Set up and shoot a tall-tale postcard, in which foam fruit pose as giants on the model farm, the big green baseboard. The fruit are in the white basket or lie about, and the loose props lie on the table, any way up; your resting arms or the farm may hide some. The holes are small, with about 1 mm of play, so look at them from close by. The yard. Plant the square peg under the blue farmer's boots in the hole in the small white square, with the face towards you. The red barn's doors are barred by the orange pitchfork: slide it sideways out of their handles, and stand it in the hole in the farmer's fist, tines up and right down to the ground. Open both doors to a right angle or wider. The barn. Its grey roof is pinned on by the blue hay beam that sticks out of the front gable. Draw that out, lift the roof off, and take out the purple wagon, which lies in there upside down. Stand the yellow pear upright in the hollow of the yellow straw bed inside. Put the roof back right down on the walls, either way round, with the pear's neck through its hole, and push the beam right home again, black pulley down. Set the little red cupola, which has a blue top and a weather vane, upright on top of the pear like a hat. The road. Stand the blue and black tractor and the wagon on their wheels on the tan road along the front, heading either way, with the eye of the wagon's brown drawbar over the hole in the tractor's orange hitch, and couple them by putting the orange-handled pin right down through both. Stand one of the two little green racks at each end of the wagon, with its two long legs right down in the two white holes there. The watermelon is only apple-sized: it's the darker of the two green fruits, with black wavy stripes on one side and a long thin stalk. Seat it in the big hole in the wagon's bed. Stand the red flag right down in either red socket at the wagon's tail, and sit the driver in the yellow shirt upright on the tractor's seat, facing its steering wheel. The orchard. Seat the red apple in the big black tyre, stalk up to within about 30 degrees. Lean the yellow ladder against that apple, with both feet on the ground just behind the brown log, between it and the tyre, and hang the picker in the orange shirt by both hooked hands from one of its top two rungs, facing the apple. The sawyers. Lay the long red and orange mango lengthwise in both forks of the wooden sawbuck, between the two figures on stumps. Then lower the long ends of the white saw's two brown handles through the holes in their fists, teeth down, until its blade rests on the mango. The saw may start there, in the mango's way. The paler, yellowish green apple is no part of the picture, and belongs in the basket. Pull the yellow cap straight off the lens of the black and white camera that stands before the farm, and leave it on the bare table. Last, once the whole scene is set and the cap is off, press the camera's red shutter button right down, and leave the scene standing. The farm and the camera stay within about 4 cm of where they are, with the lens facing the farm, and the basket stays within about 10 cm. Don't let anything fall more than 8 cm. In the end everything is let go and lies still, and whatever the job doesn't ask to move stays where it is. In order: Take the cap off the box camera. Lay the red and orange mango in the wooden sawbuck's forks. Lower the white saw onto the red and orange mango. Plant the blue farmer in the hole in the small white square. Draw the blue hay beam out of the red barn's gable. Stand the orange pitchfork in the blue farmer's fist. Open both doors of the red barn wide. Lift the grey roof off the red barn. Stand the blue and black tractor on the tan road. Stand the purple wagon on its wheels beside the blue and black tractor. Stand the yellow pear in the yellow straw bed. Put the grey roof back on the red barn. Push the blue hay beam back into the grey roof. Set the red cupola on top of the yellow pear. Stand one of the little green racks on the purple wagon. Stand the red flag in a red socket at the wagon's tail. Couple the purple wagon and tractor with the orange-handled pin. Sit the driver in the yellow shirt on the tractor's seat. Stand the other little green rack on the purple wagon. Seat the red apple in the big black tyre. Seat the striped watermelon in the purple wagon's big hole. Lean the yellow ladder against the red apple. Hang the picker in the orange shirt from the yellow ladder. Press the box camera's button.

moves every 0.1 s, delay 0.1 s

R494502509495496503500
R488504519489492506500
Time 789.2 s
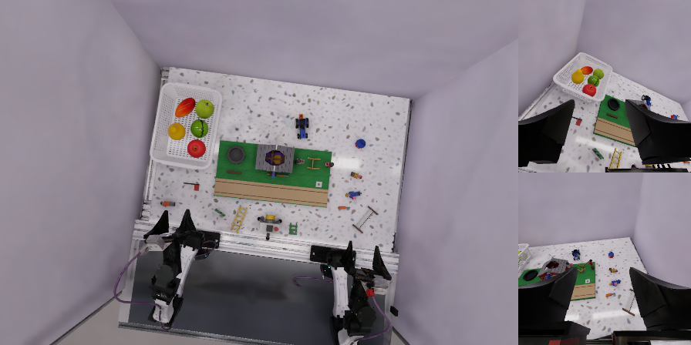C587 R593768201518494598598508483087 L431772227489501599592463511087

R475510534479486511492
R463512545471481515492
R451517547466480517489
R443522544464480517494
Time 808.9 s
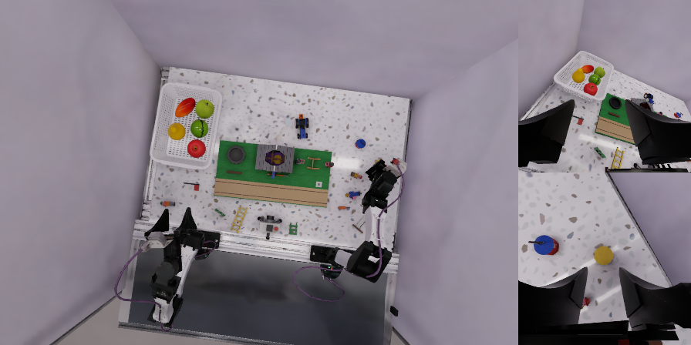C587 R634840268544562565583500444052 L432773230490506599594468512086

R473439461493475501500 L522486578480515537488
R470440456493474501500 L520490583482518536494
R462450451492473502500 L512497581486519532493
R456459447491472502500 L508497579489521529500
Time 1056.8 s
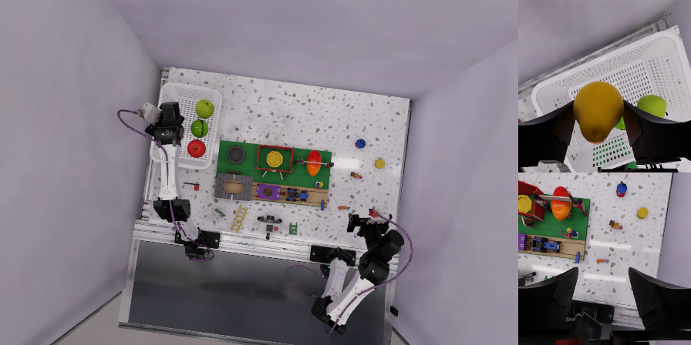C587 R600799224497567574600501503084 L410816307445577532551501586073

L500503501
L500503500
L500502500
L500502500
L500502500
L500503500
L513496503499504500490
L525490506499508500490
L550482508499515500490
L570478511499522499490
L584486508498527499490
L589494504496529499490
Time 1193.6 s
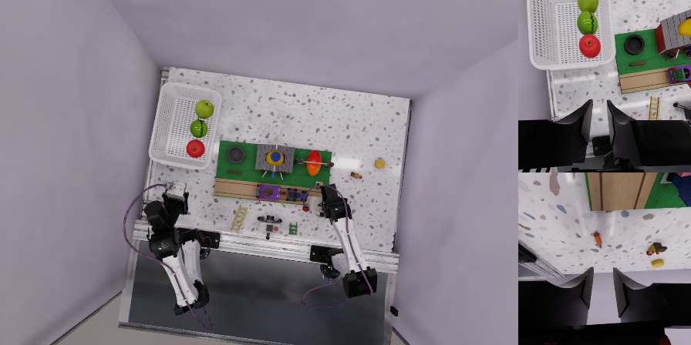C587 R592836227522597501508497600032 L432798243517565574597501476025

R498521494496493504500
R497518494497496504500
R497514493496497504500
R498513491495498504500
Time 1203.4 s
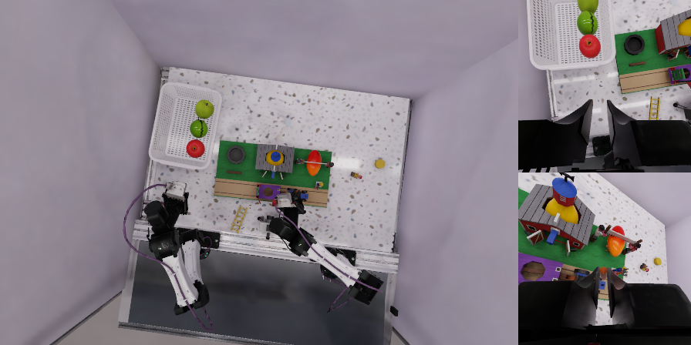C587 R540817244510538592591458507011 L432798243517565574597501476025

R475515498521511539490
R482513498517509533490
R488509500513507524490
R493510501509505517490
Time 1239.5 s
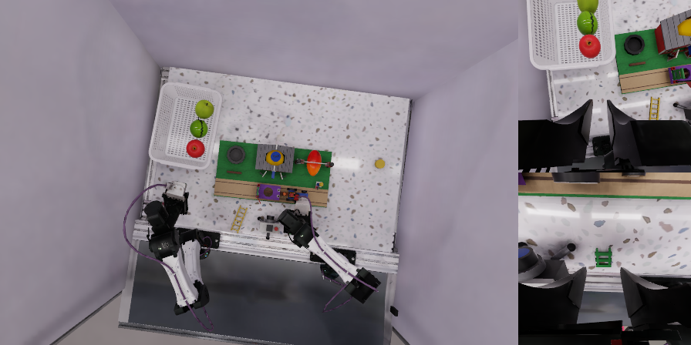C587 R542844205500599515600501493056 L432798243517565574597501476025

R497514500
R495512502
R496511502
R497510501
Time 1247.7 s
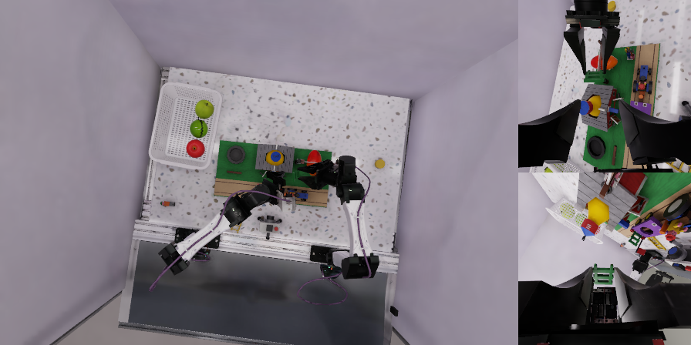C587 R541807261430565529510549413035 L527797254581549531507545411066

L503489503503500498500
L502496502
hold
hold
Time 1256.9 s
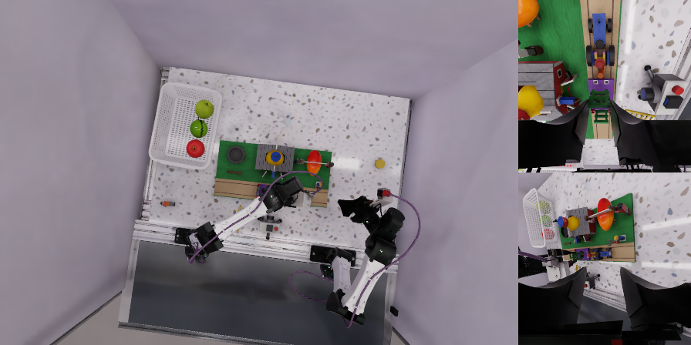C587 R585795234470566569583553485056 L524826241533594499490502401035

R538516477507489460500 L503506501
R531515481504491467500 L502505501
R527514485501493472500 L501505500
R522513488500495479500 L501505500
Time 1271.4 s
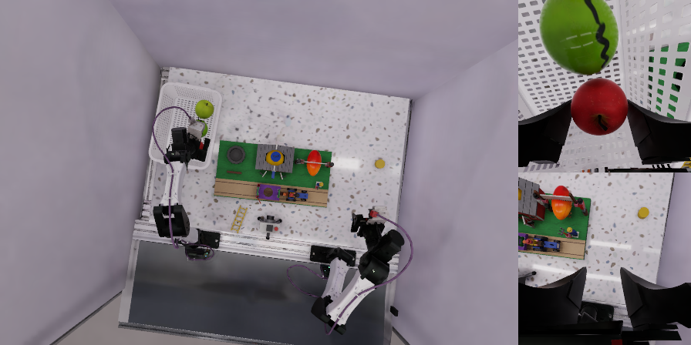C587 R600799224496567574600501504056 L432847289515591539595499468087

L500502501
hold
hold
hold
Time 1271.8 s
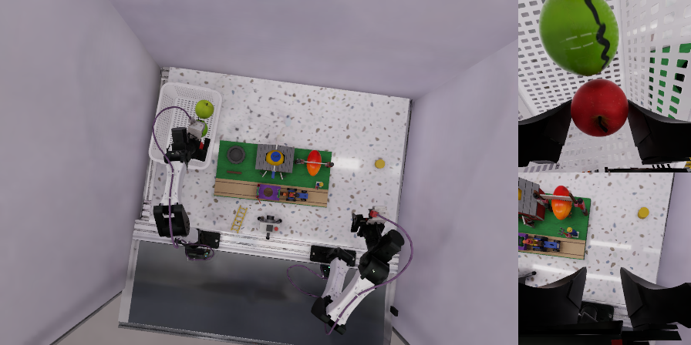C587 R600799224496567574600501504056 L432847289515591539595498468087

hold
L500499500501500501483
L500499500501500501483
L500499500501500500488
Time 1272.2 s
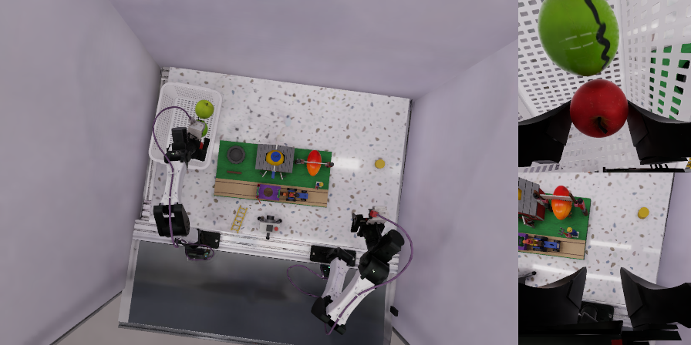C587 R600799224496567574600501504056 L432847289514591539595499468080

L501499500500500500492
L501499499500500500493
L500499500500500500493
L500487499
L500475499
L500461499
L500448500
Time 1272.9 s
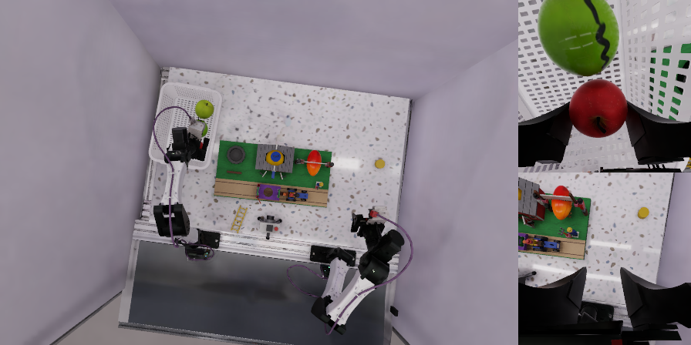C587 R600799224496567574600501504056 L432847289514592537595498468078

L500437503
L500434502503500500490
L500438497
L500443494
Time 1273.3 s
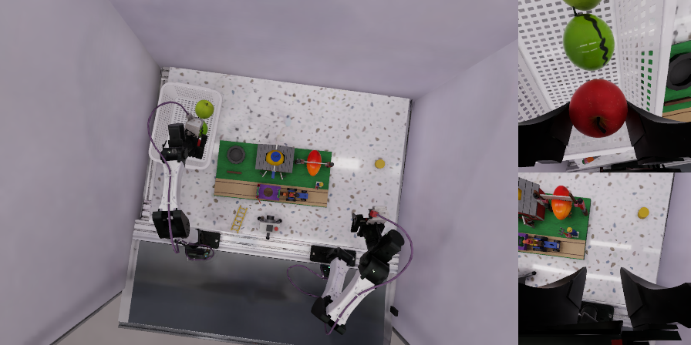C587 R600799224496567574600501504056 L432834291514591539595499468077

L500453492
L500459492499500499504
L500467492
L500471493500500499490
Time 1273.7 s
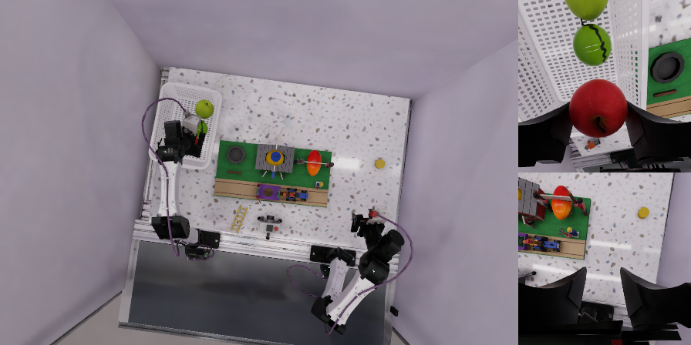C587 R600799224496567574600501504056 L432823291514591538595499468077

L500477495
L500481497501500499504
L499482498
L499482500
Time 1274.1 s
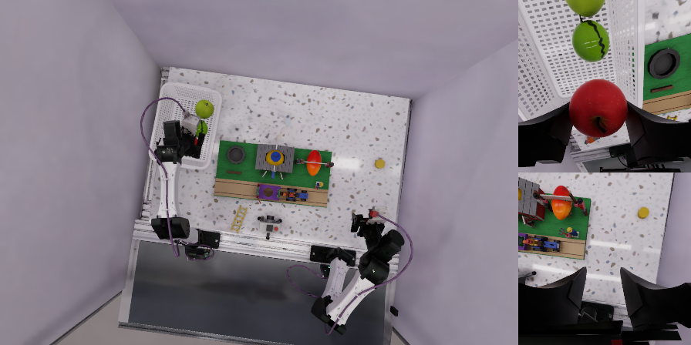C587 R600799224496567574600501504056 L432821289514592536595498468077

L499483501503500499490
L499482501503500499490
L499485501503500499504
L500489500
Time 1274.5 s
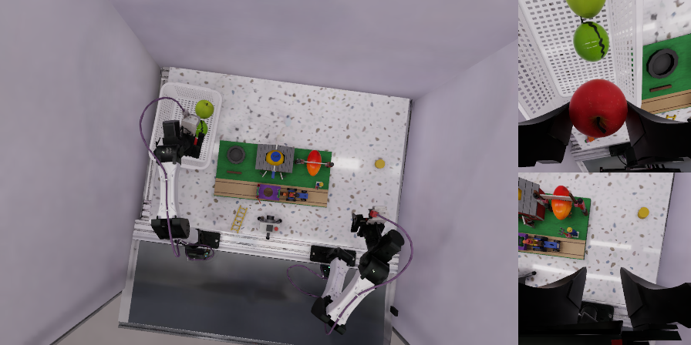C587 R600799224496567574600501504056 L432819289514592537595498468077

L500494498
L501496499501501499490
hold
L500500501501500500504
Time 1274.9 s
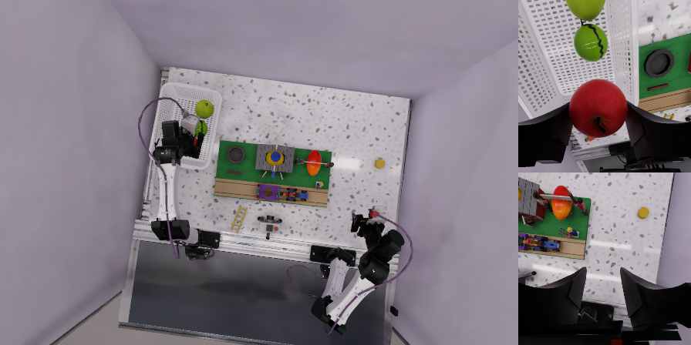C587 R600799224496567574600501504056 L433817289515591538594498467077

hold
hold
L499501501500500501490
hold
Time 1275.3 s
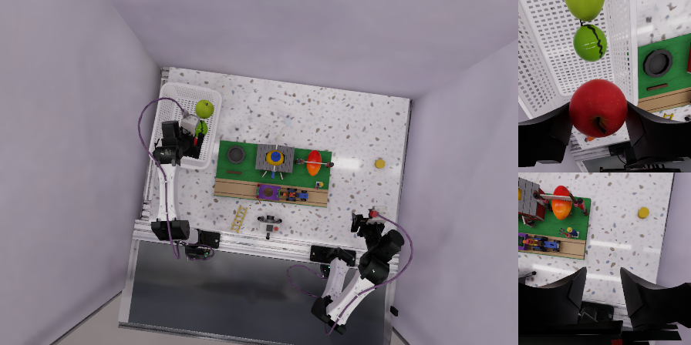C587 R600799224496567574600501504056 L433817289516591538594498467077

L499501501500500500504
hold
hold
L499501501500500500490
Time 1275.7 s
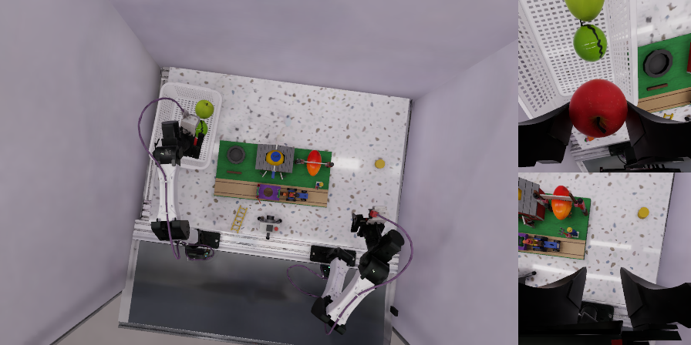C587 R600799224496567574600501504056 L433817289516591538594498467077

L513498501
L527496502499501501504
L552491501499502501500
L573488499498503501500
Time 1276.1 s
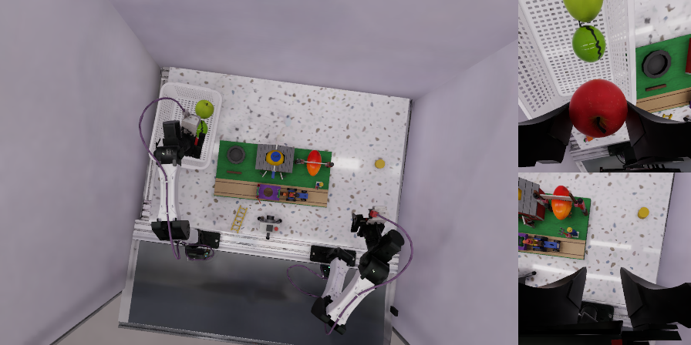C587 R600799224496567574600501504056 L436816289516591539594498467077

L585495492497502501490
L585505485495500501490
L568532484494497502504
L553552487494496503500
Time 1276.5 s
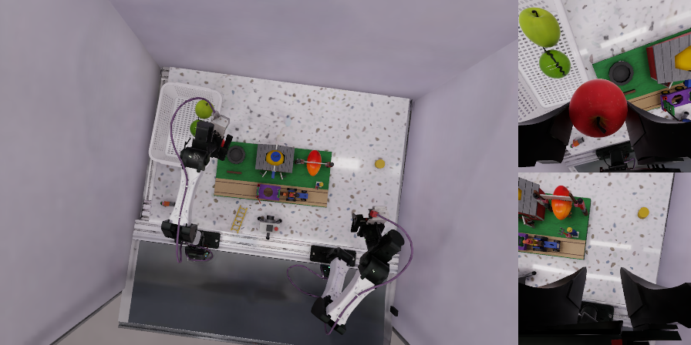C587 R600799224496567574600501504056 L463810288520589540591498458077

L534560491495495503500
L523561493497494503490
L515551499499495502490
L511543503501496502504
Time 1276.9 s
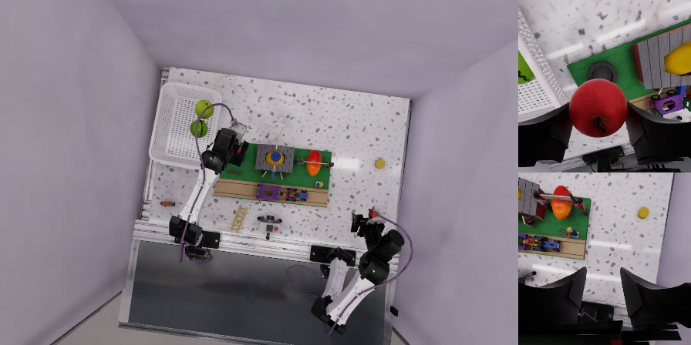C587 R600799224496567574600501504056 L474824283519592535591497459077

L507537505501497502500
L504536505
L503535502499499502490
L502533500498499503490
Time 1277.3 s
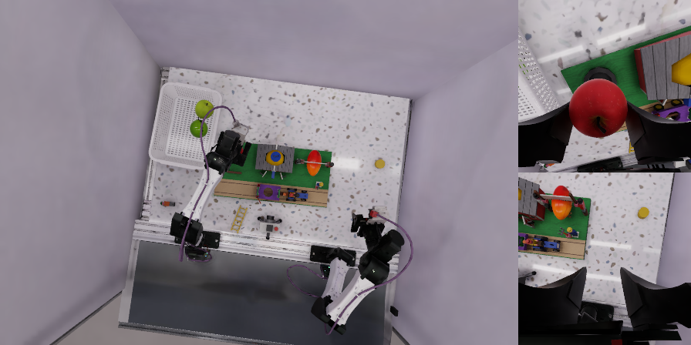C587 R600799224496567574600501504056 L476831284519591538592497461077

L502527499498499503504
L502521498498499503500
L501519497498499503500
L500519495497499503490
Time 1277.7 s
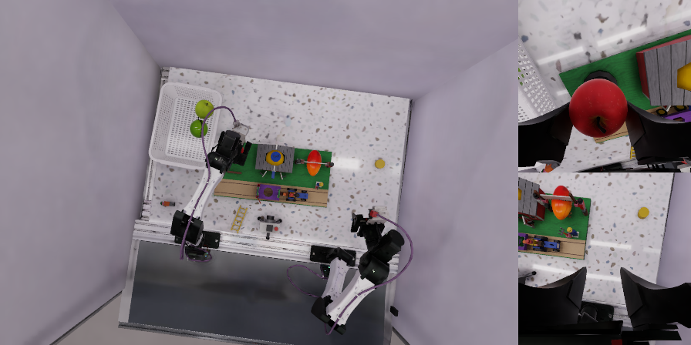C587 R600799224496567574600501504056 L476833285519590539592497461077

L500520495497499503490
L500519494496499503504
L500517495497500503500
L500512497498500502500
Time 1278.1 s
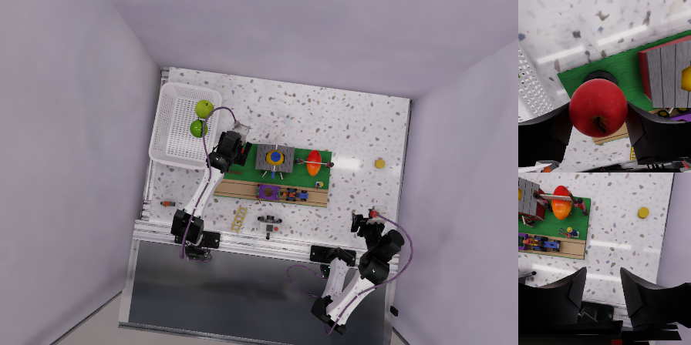C587 R600799224496567574600501504056 L476836284518591538592498461077

L500505498499500501490
hold
L500498501500500500504
L500498501
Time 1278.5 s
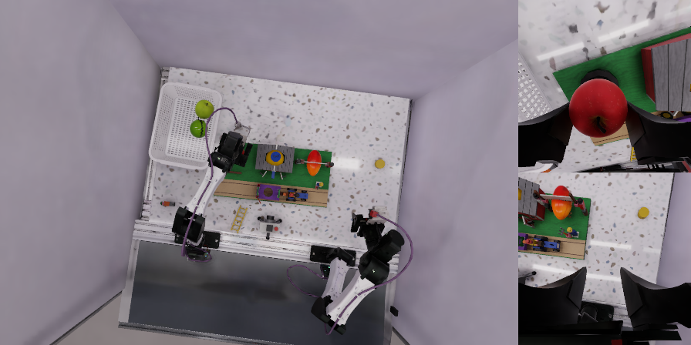C587 R600799224496567574600501504056 L476838283516592536592499462077

L500498501
L500498501500500500490
L500498501
L500498501500500500504
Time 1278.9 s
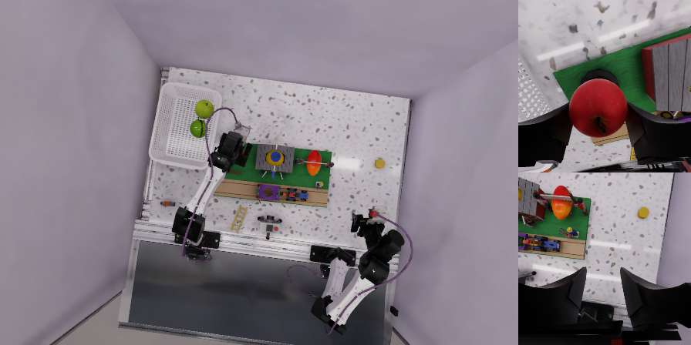C587 R600799224496567574600501504056 L476839283516592536592499462077

L500498501
L500498501
L501497501501500500490
L500497501
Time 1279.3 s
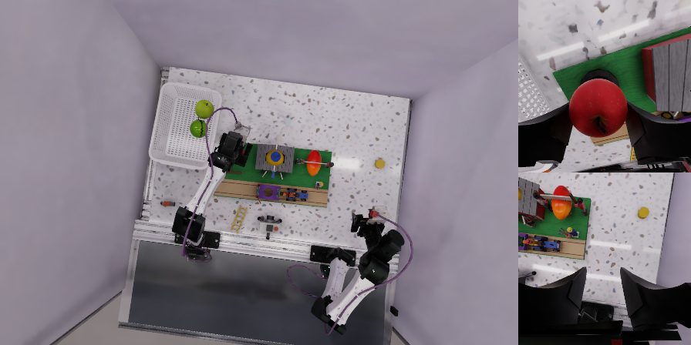C587 R600799224496567574600501504056 L476839283516592536592499462077

L500503501502500500504
L501507501
L501510500503500499500
L501512499503500499490
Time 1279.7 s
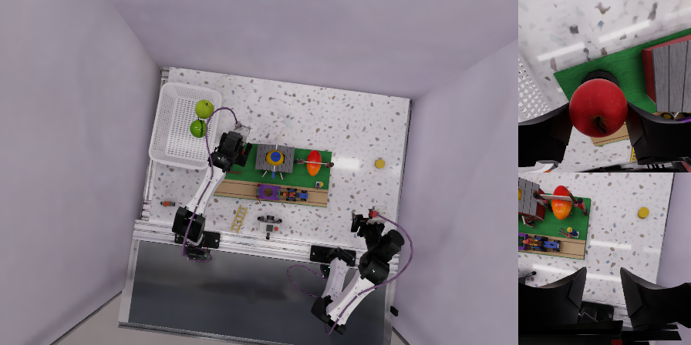C587 R600799224496567574600501504056 L476839284516592537592499462077

L500515497
L500513497502500499504
L501510498
L500510498
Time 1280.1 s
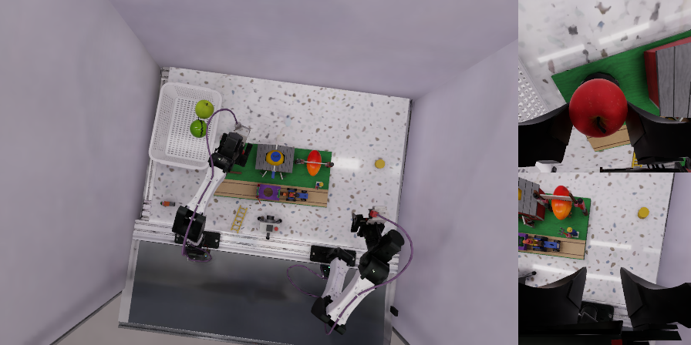C587 R600799224496567574600501504056 L476842284516591538592499462077

L500509498501500500490
L500510497
L500510496500500500504
L499510495
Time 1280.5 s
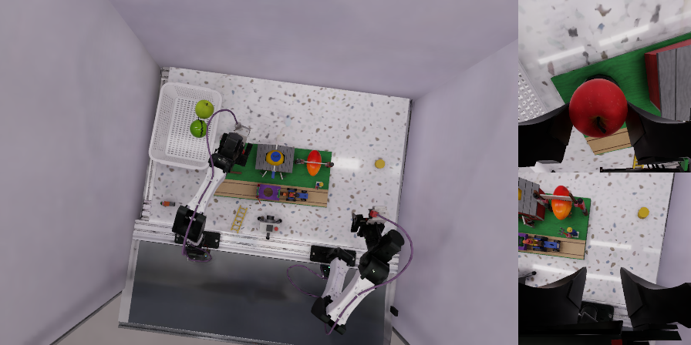C587 R600799224496567574600501504056 L477842285517590539592499462077

L499509495
L499509495500500500490
L499509495
L499509495499500500504
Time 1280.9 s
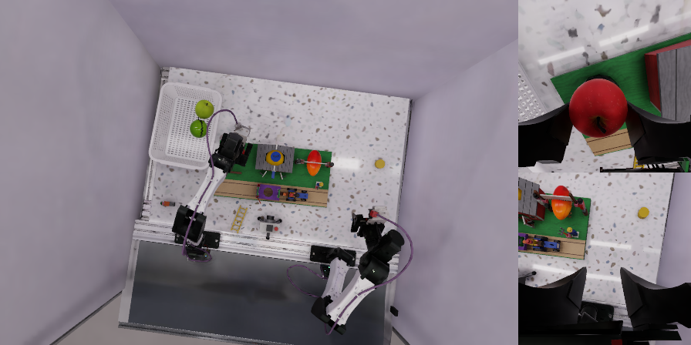C587 R600799224496567574600501504056 L477843285517590540592499462077

L499506496
L499506496
L499506496499500500490
L499506496
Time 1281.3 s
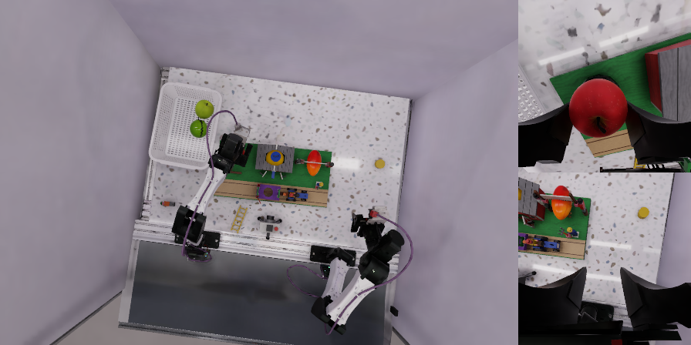C587 R600799224496567574600501504056 L477843284517590540592499462077

L499506496498500501504
L499506496
L499505496
L499505496498500501490
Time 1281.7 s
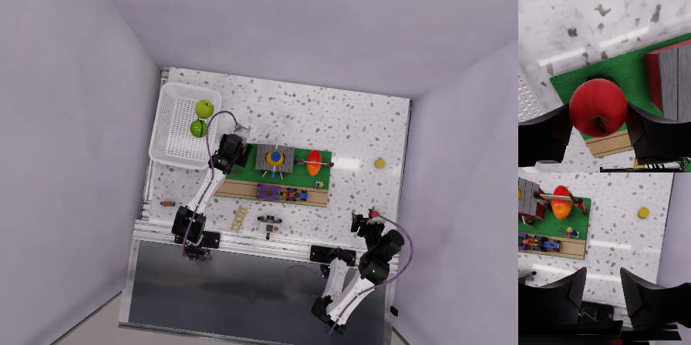C587 R600799224496567574600501504056 L477843284517590541592500462077

L499505496
L499505496498500501504
L499505497
L499505497
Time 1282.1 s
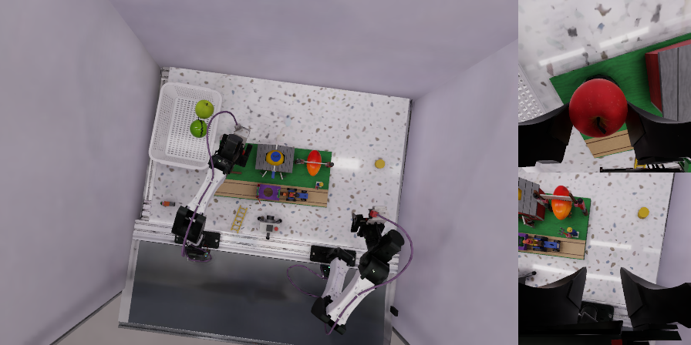C587 R600799224496567574600501504056 L477843284517590541592500462077

L499505497498500500490
L499505497
L499505497498500500504
L499505497498500500514
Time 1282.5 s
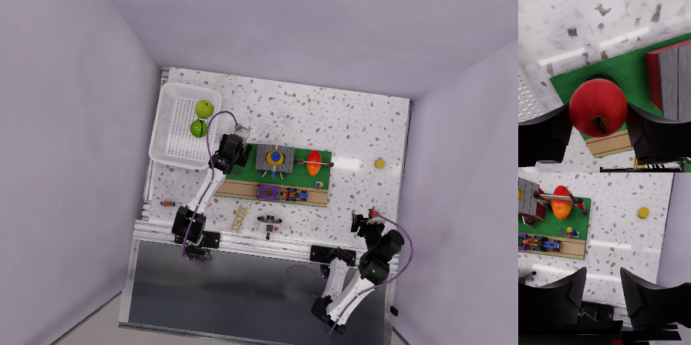C587 R600799224496567574600501504056 L477843284517590541592500462077

L499505497498500500511
L500503498498500500509
L502496503
L502490505
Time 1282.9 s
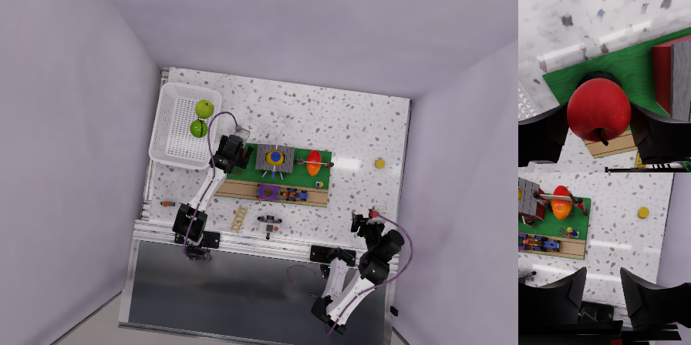C587 R600799224496567574600501504056 L476847282515592537593500462087

L502489505503500499500
L503478507505500498500
L503466510507500498500
L501459506506500498500
L499454501506500498500
L497459495504500499500
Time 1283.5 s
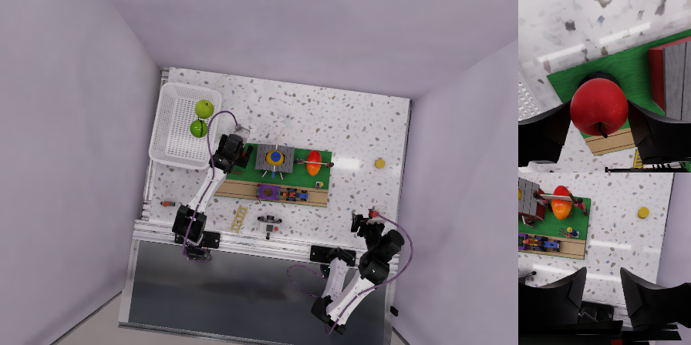C587 R600799224496567574600501504056 L476843283516591539593500462087

L495467491
L496475493
L497480495
L499482498
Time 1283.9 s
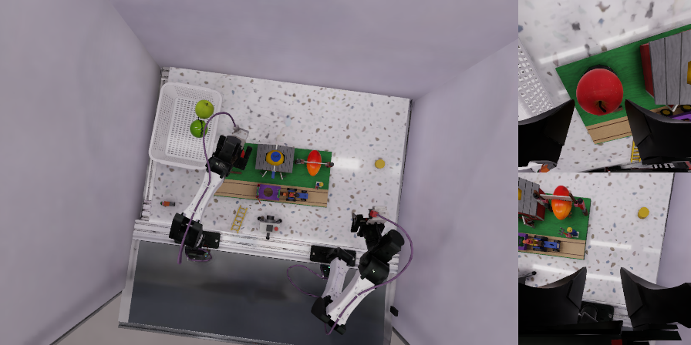C587 R600799224496567574600501504056 L475836281516590540593500462087

L500483501
L500484502
L501484503503500499500
L501484503503500499500
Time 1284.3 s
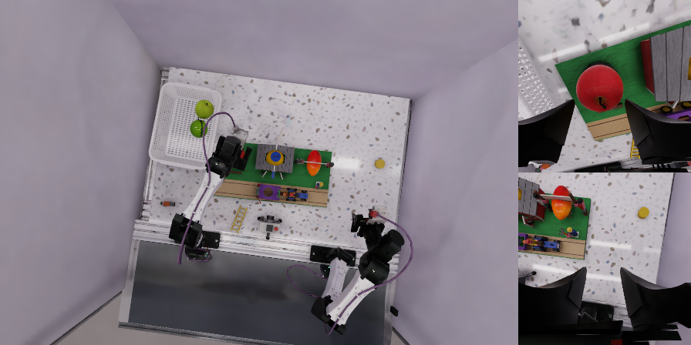C587 R600799224496567574600501504056 L475836280516591538593500462087

L501484504503500499500
L501486503503500499500
L500491502
L499497500
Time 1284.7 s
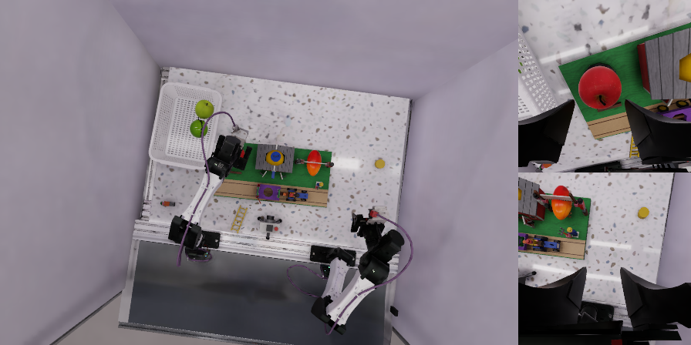C587 R600799224496567574600501504056 L475832281517590541593500462087

hold
L499503500
L500503501
L500503501
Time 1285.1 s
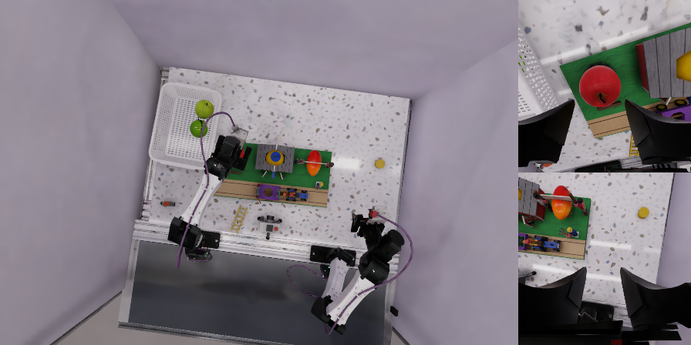C587 R600799224496567574600501504056 L475831281517590541593500462087

L500503501
L500502501
L500502501
L500502501
L500502501
L498490503
L495478505
L480472522500500501500
L464474535500500502500
L446482542498500504500
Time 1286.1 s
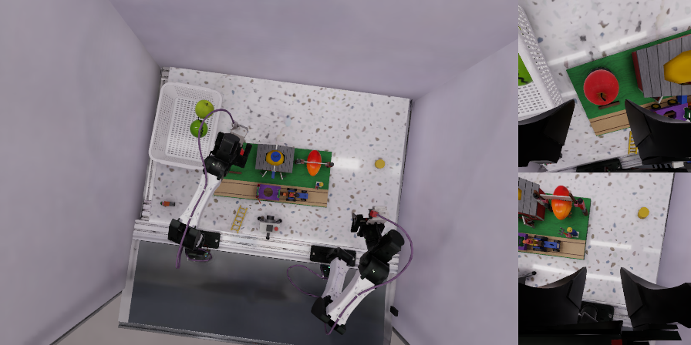C587 R600799224496567574600501504056 L475822286518588545593500463087

L437490541496501505500
L435492533495503505500
L437490529495505504500
L436494523495506503500
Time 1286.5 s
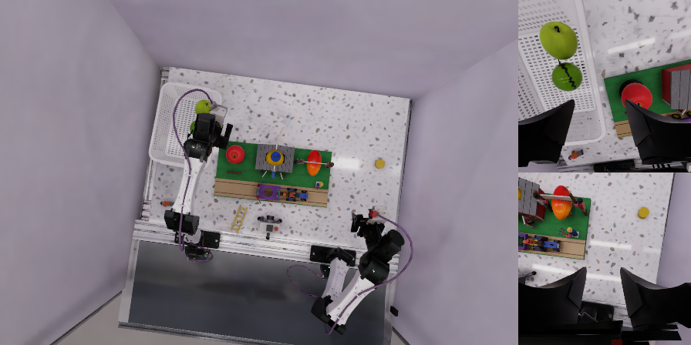C587 R600799224496567574600501504056 L454816302511587547595505469087

L435500519494506502500
L455526508488506501500
L475547499484507500500
L495556493483507499500
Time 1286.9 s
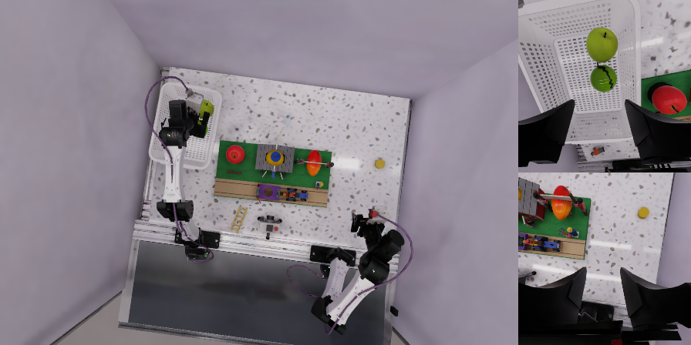C587 R600799224496567574600501504056 L434815310507589545595507470087

L507553492485507498500
L508540494490505498500
L508532495494505498500
L508527496496504498500
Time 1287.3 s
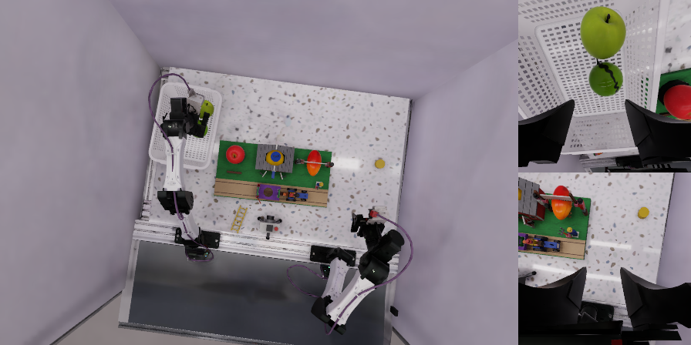C587 R600799224496567574600501504056 L433827310508594534594504467087

L508525498497504498500
L507519499498504498500
L507516499498504498500
L506515498497504498500
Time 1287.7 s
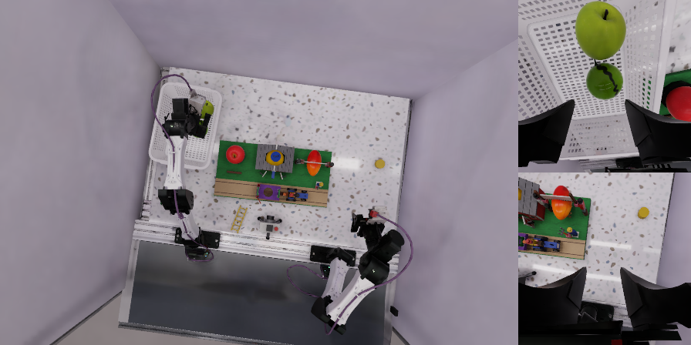C587 R600799224496567574600501504056 L433830310508594534594504467087

L506515496497504498500
L506515496497503498500
L507514496497503498500
L506512496497503498500
